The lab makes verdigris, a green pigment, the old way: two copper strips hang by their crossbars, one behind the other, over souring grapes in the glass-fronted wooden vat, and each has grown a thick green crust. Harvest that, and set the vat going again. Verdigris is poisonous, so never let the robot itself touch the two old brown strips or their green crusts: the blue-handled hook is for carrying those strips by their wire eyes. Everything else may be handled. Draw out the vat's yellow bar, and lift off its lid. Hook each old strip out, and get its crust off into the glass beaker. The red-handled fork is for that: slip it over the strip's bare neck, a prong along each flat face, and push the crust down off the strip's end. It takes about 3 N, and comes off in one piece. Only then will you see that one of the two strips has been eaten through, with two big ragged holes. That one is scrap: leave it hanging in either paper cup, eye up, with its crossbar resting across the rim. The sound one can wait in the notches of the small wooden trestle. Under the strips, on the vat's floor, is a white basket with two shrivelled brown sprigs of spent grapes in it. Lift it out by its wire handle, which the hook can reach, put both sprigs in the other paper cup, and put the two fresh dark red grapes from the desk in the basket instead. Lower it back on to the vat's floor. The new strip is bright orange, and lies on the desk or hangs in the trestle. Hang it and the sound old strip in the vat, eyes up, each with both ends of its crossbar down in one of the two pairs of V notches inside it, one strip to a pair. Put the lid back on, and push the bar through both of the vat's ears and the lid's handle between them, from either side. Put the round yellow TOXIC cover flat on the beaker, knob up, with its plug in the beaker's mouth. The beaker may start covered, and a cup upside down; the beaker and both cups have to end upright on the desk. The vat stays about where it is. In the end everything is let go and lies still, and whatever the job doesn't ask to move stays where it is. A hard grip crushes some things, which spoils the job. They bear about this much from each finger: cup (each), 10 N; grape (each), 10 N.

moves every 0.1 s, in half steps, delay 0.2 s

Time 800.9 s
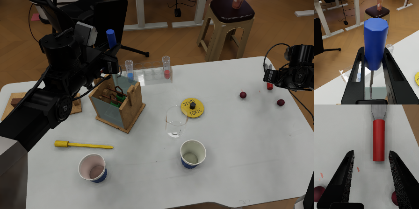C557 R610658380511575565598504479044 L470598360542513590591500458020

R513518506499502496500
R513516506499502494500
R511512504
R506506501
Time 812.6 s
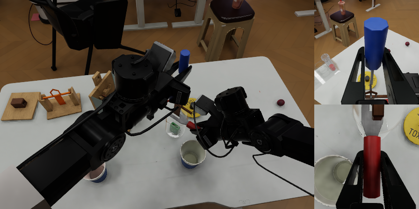C557 R527645318448575540561500579020 L516588331561512578579500439020

L500490502
L502490502
L502490502
hold
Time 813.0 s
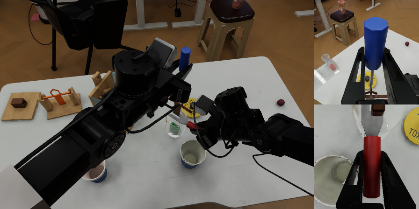C557 R527645318448576540561500579020 L516587331561513578579500439020

L500504502
L500506502
L502508502
L502506502
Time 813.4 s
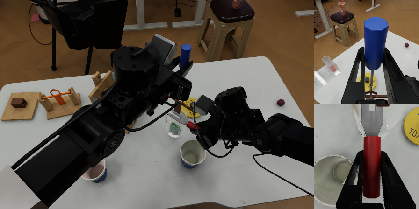C557 R527645318448576540561500579020 L516586331561512578579500439020

L502506502
L500506502
hold
hold
hold
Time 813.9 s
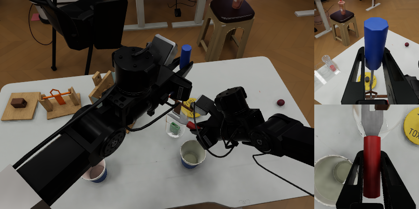C557 R527645318448576540561500579020 L516586331561513578579499439020

R518500487 L476492484498504502490
R535500474 L453484468497510504490
R546498467 L434472460498510502490
R532496479 L449474475500506500490
R532496479 L452486474498506502490
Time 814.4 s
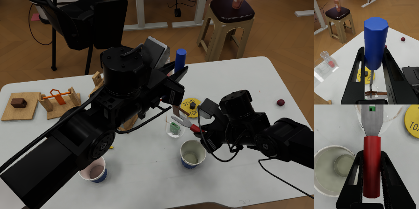C557 R531645314448576540561500579020 L510584326566515574575498434020

R537498474 L445492464497510504490
R546496467 L435498463495510503490
R532498477 L452490474
R515498492 L452490472500504502490
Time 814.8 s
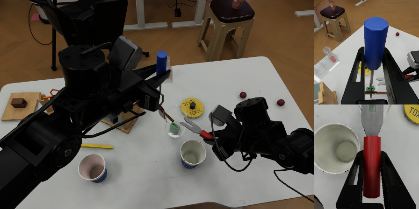C557 R539645308448576540561500579020 L499582319570517569570497429020

L446500462500508502490
L434502458500508502490
L452498472
L454502474500504500490
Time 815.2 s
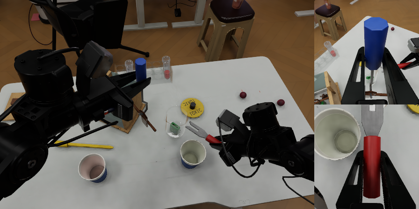C557 R540645307449576540562500579020 L491582313574518564566497425020

L447512465500510500490
L434514460500508500490
L452506474
L455514476502504498490
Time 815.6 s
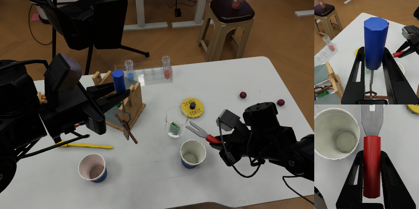C557 R540645308448576540562500579020 L480583305578518560561497421020

L449524469504508499490
L439532467502504500490
L455522476
L467520482502502500490
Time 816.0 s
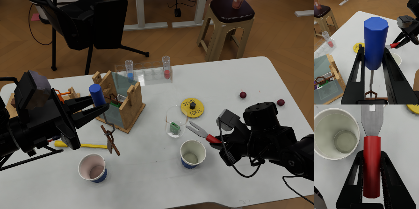C557 R540645308448576540562500579020 L471587300581516556557498418020

L470520483504504499490
L470522487
L476520488502502500490
L481516491
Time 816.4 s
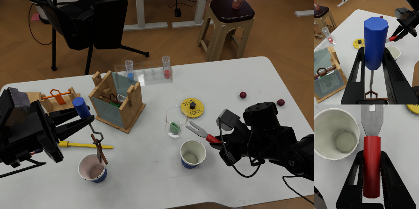C557 R540645308448576540562500579020 L466590296582514555555499417020

L485512493
L487510494502502500490
L487508492
L487508494
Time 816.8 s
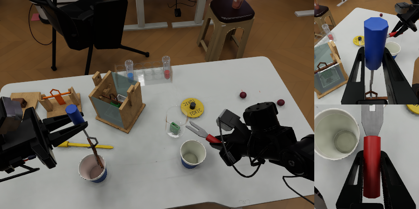C557 R540645308448576540562500579020 L463592295583513554554499416020

L487508492
L491506494502502498490
L496504497
hold
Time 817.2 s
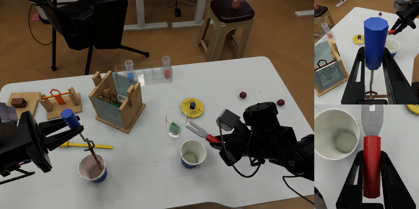C557 R540645308448576540562500579020 L461593294584512553553500415020

hold
hold
hold
hold
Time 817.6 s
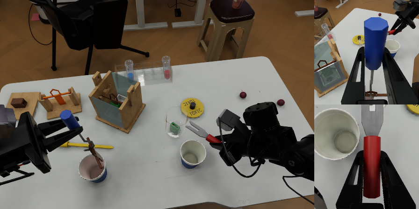C557 R540645308448576540562500579020 L461593294584512553553500415020

hold
hold
hold
hold
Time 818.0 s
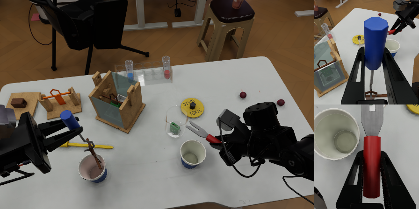C557 R540645308448576540562500579020 L461594294584512553553500415020

hold
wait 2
L500522500
L500544500
L500558500
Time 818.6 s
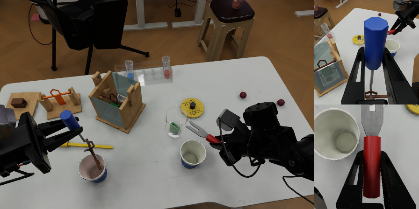C557 R540645308448576540562500579020 L461594294584512553553501415020

L500560500
L500560500
L500560498
L500546498
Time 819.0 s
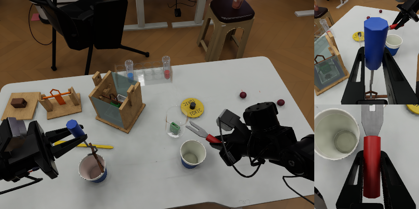C557 R540645308448576540562500579020 L461606294584511553553502415020

L500538500
L500532500
L500530500
L500520500
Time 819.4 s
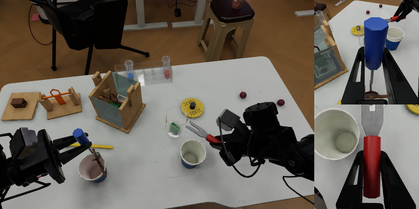C557 R540645308448576540562500579020 L461613293584511553553502415020

L500510500
hold
hold
L513500508
